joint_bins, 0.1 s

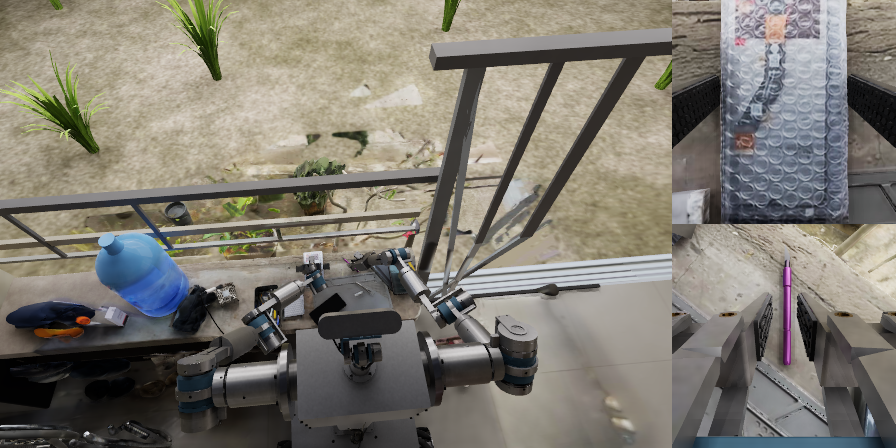R joints 139 -95 -117 -27 33 48 -30, 602 -59 32, 38 33 -86, 65 -76 0, 20. L joints -118 -106 146 -33 11 48 -64, 614 123 2, 45 0 -89, 0 -100 0, 92. Camera -151 49 1602, 53 -3 -85, -8 -100 -2

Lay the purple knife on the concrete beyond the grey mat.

128 128 128 128 128 129 128 59 128 128 128 129 128 127 127 253
